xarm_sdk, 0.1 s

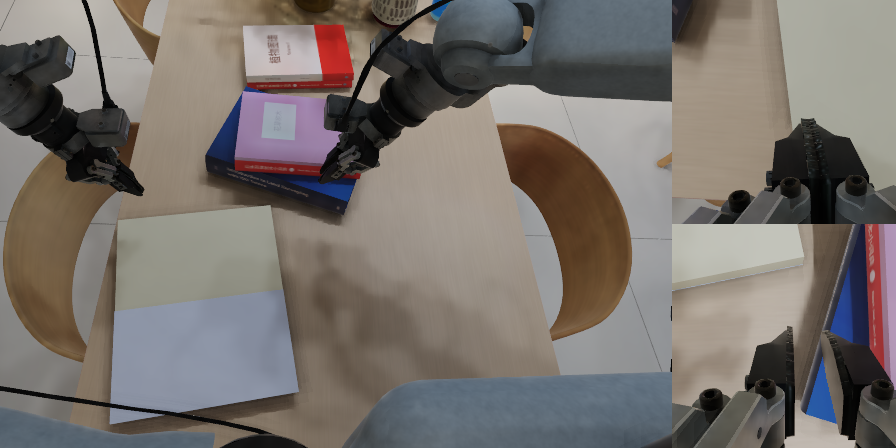R 463 128 118, 4 47 -88, 100 -7 0, 17. L 441 399 102, 2 -41 -91, -100 -7 0, 0. Camera 11 199 718, 52 -12 -85, -6 -99 10
right.set_servo_cartesian([463.3, 127.7, 118.2, 179.8, -27.9, 86.0])
right.set_gripper_position(147)
left.set_servo_cartesian([441.3, 398.5, 102.3, 179.8, -24.4, -86.0])
left.set_gripper_position(0)

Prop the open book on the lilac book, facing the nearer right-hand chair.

right.set_servo_cartesian([421.4, 155.3, 103.8, 179.6, -27.7, 86.5])
right.set_gripper_position(15)
left.set_servo_cartesian([392.7, 427.7, 98.3, 179.6, -26.3, -84.0])
